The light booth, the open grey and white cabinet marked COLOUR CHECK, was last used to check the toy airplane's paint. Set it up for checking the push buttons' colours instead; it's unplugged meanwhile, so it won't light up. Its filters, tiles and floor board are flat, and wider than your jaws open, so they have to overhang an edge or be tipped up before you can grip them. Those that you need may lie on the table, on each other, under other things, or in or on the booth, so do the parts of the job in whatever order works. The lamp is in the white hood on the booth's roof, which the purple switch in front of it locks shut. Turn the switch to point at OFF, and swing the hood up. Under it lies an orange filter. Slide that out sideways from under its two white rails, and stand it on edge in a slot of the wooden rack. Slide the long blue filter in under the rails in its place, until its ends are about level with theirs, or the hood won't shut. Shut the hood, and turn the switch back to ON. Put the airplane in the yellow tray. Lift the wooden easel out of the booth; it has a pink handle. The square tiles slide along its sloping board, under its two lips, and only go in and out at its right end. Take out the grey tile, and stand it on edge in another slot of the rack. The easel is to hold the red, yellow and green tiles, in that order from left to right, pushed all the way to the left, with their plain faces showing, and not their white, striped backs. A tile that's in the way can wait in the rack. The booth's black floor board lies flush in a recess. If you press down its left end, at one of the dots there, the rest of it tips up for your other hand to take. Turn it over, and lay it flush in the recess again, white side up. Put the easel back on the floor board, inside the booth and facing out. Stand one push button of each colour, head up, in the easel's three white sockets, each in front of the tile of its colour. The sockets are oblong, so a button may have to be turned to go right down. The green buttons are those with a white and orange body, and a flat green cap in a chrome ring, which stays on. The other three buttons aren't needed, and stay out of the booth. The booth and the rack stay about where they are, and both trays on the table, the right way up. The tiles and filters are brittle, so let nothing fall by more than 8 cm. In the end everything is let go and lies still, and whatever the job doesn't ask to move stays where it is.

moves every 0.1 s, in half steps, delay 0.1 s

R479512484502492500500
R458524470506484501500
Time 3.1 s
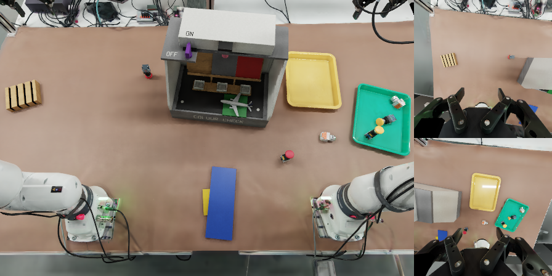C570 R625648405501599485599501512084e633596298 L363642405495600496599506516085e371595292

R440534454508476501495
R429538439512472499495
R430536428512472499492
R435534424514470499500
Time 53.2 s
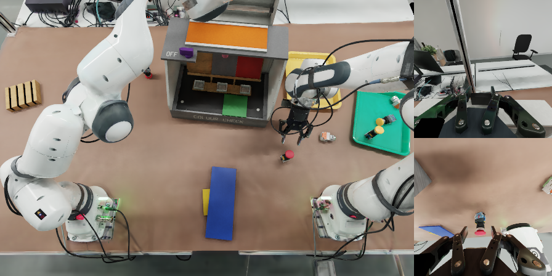C570 R588744332491572431599500486060e621601308 L520635454509547588599500489050e426642323

L504508500
L504508500
L504508500
L504508500
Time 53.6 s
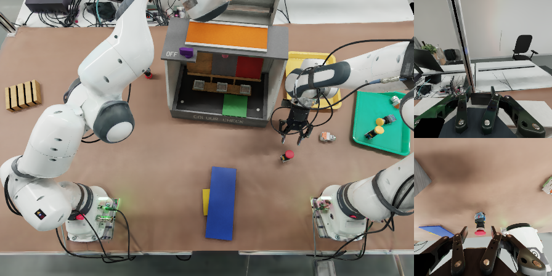C570 R588744332491572431599500486060e621601308 L520635454509547588599500490050e426642323

L504508498
L504508498
L504508498
R497502494506490499500 L504508498
R493504487512480499500 L504508498
R494512479514476499506 L504508498
R496522474516476497506 L504508498
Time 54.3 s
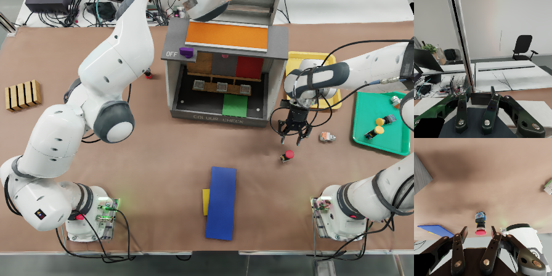C570 R586745331493573432600501491061e620601308 L520635454509547588599500490050e426642323

R503532466512482497505 L504508498
R512538461510488497500 L504508498
R517532469508492497500 L504508498
R516532473508494499500 L504508498
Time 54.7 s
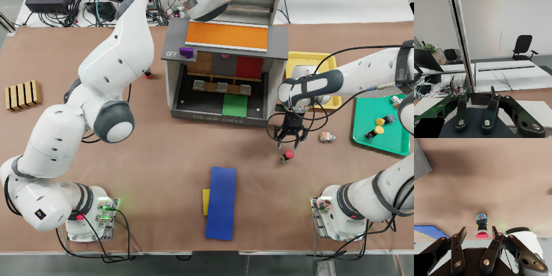C570 R585749326498575434600500497066e619601307 L520635454509547588599500490050e426642323

R512530477506496499500 L504508498
R508530479506496499500 L504508498
R506526482506496499500 L504508498
R502526482506496501500 L504508498
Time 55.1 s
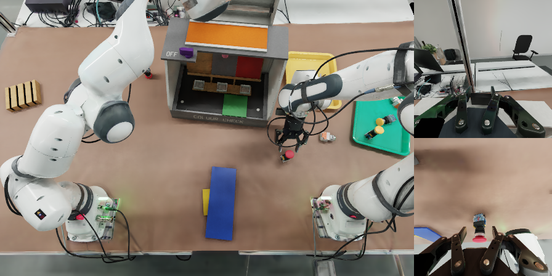C570 R586751324498575434600500497066e619601307 L520635454509547588599500490050e426642323

R502526482 L504508498
R502528480 L504508498
R500530480 L504508498
R498528482 L504508498
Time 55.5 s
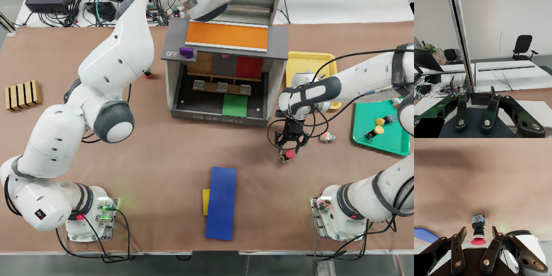C570 R587753322499576435600500499066e618602307 L520635454509547588599500490050e426642323

R497524486 L504508498
R497518488 L504508498
R497516492 L504508498
R497514492 L504508498
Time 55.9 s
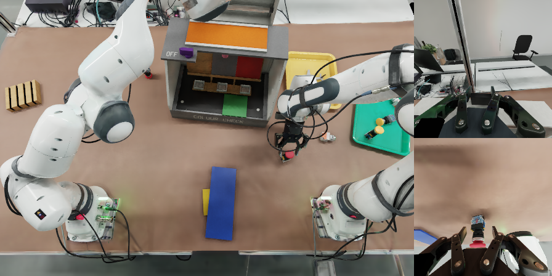C570 R587754322499576435600500499066e618602308 L520635454509547588599500490050e426642323

R499512492 L504508498
R499508494 L504508498
R500504498 L504508498
L504508498
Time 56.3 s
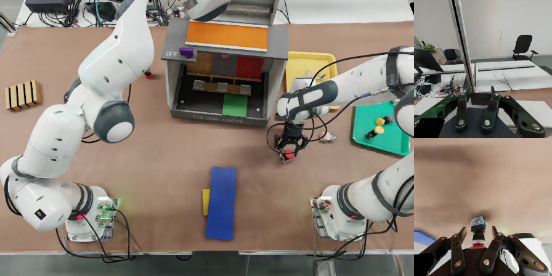C570 R587756320499577436600500499066e617602308 L520635454509547588599500490050e426642323

L504508498
L504508498
L504508498
L504508498
L504508498
R502500502498500500460 L504508498
R500500500498500500460 L504508498
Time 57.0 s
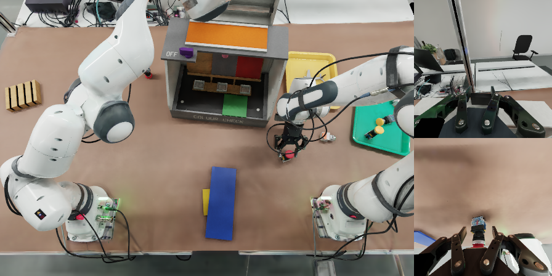C570 R587756321499577436600500499064e617602308 L520635454509547588599500490050e426642323

R500498500498500500460 L504508498
R500498500498500500460 L504508498
R500498500498500500461 L504508498
R500498500498500500461 L504508498
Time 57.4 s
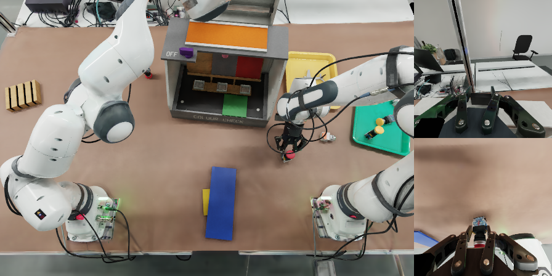C570 R587756321499577436600500499039e617602308 L520635454509547588599500490050e426642323

R500498500498500500461 L504508498
L504508498
L504508498
L504508498
L504508498
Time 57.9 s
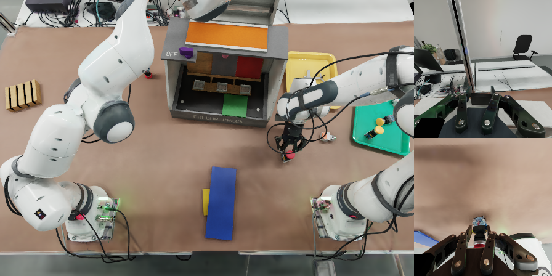C570 R587756320499577436600500499039e617602308 L520635454509547588599500490050e426642323

L504508498
L504508498
L504508498
L504508498
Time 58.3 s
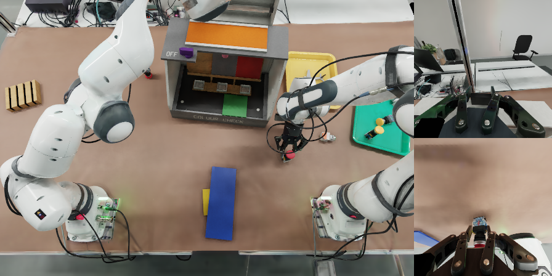C570 R586756321498576435600500498039e617602308 L520635454509547588599500490050e426642323

L504508498
L504508498
L504508498
L504508498
L504508498
L504508498
L504508498
L504508498
L504508498
R500500500502508498490 L504508498
R500500500502518498490 L504508498
R500500500502526498490 L504508498
R504500500502532498490 L504508498
R506500497502534498490 L504508498
R506502497504534496490 L504508498
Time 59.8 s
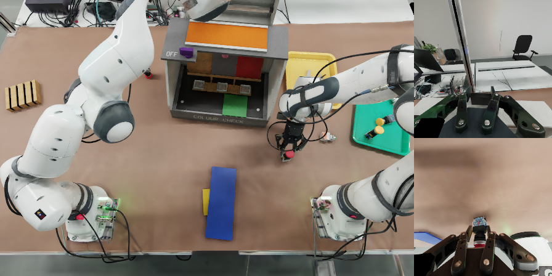C570 R586756321490575435599501487039e618602309 L520635454509547588599500490050e426642323

R507500495504534496490 L504508498
R507500495505534494490 L504508498
R509500493507532495490 L504508498
R509500493507530493490 L504508498
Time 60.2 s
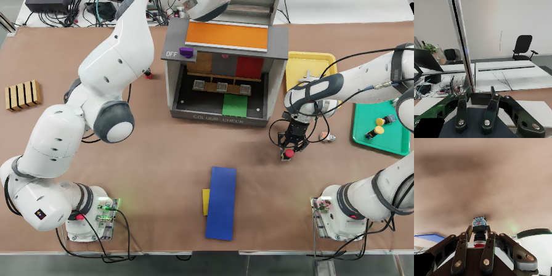C570 R586756322480574436596502472039e620602309 L520635454509547588599499490050e426642323

R509500491507522493517 L504508498
R511500489507516493517 L504508498
R511500489507510493517 L504508498
R511500491507508495512 L504508498
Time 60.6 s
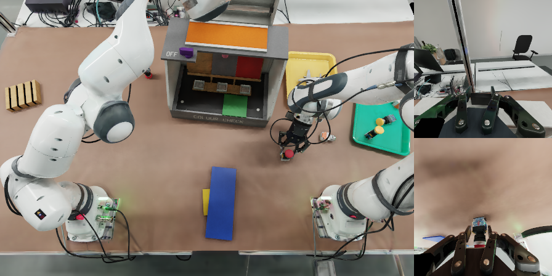C570 R586756322477575438594501466055e621601308 L520635454509547588599499490050e426642323

R507496493507508495500 L504508498
R505496494507508495500 L504508498
R505494494504506496500 L504508498
R503492494 L504508498
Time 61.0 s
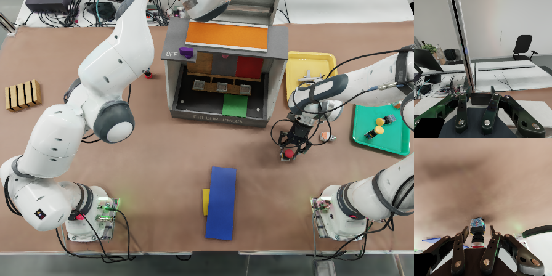C570 R587756321476576440593500463056e621600306 L520635454509547588599499490050e426642323

R500494498 L504508498
L504508498
L504508498
R498504496500488500500 L504508498
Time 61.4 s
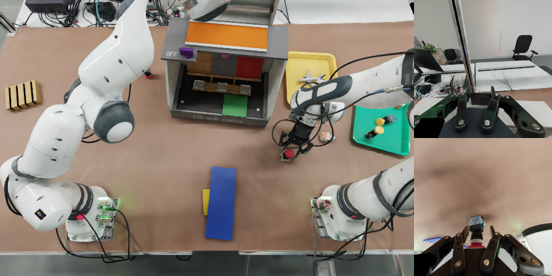C570 R587755321476577441593500462056e622600304 L520635454509547588599499490050e426642323

R499506492498478500500 L504508498
R499504490498466500500 L504508498
R501504492498458500500 L504508498
R502504496498456500500 L504508498
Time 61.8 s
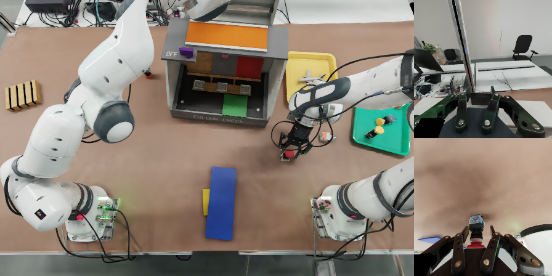C570 R587755319482578440596500471056e621599304 L520635454509547588599499490050e426642323

R502504500496456502500 L504508498
R502504504496458502500 L504508498
R503506506494460501500 L504508498
R503508506494470501500 L504508498
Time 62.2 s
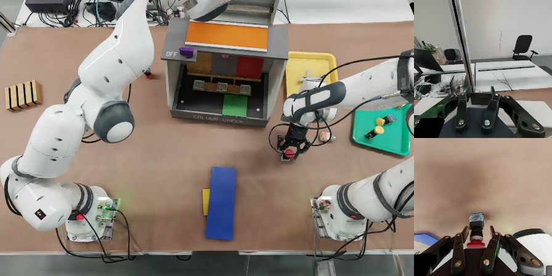C570 R587754318494579439599500489056e620599303 L520635454509547588599499490050e426642323

R503510506494478501500 L504508498
R503512506492484501500 L504508498
R505512507492488499500 L504508498
R505512507492488499500 L504508498
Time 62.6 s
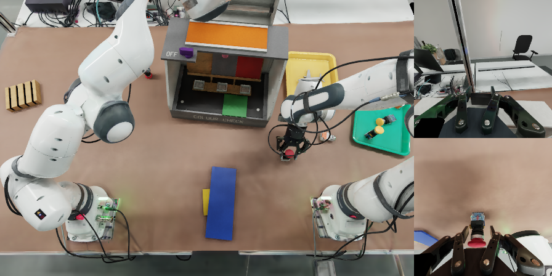C570 R587754318495579439600500493056e619600304 L520635454509547588599499490050e426642323

R505512507492488499500 L504508498
R501512506492492499500 L504508498
R502512504494496499500 L504508498
R502510502 L504508498
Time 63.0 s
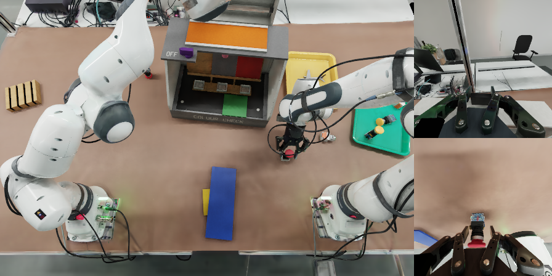C570 R587755319498577436600500496056e618601306 L520635454509547588599499490050e426642323

R504504502 L504508498
R504498500 L504508498
R504494500 L504508498
R504492500 L504508498
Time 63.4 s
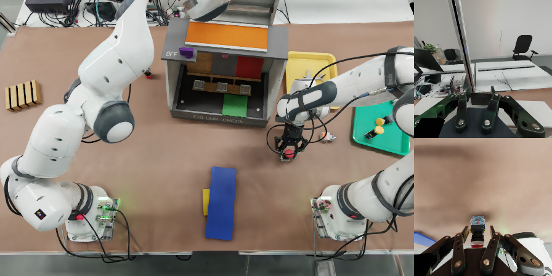C570 R587757319499576435600499497056e617602308 L520635454509547588599499490050e426642323

R502492500 L504508498
R502492500 L504508498
R502492498 L504508498
R502492498 L504508498
R502492498 L504508498
R502494498 L504508498
